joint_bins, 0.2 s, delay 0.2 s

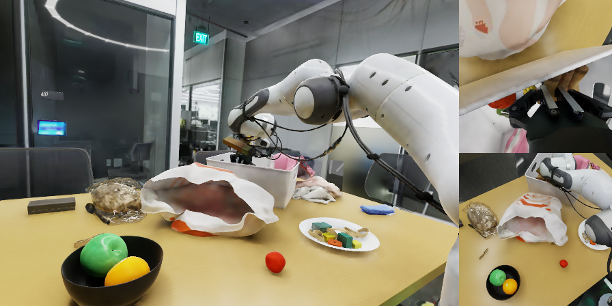R joints -21 51 -13 -62 19 126 53, 737 -390 88, 26 -4 -97, 97 -1 26, 23. Camera 101 481 338, 62 -77 -13, -77 -63 7

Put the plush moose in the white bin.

127 129 129 127 129 131 127 1
